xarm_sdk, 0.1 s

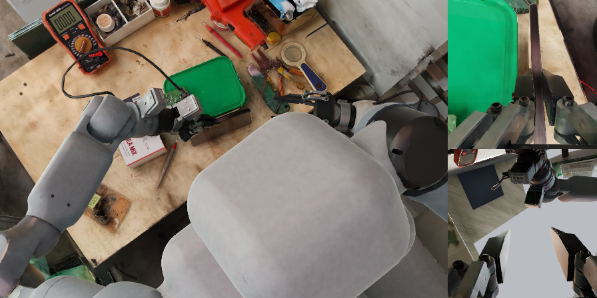R 191 -190 238, 68 73 9, -73 65 22, 41. L 272 -88 77, -35 -64 -68, -94 25 24, 9. Camera 52 57 1368, 12 -9 -99, -61 -79 0
right.set_servo_cartesian([190.8, -189.8, 238.5, 67.5, 76.5, 115.0])
right.set_gripper_position(347)
left.set_servo_cartesian([272.0, -87.5, 77.5, 160.7, -43.7, -91.5])
left.set_gripper_position(72)

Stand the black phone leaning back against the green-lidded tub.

right.set_servo_cartesian([191.0, -189.7, 238.5, 67.3, 76.5, 114.9])
right.set_gripper_position(354)
left.set_servo_cartesian([272.2, -87.4, 77.5, 160.7, -44.0, -91.7])
left.set_gripper_position(0)
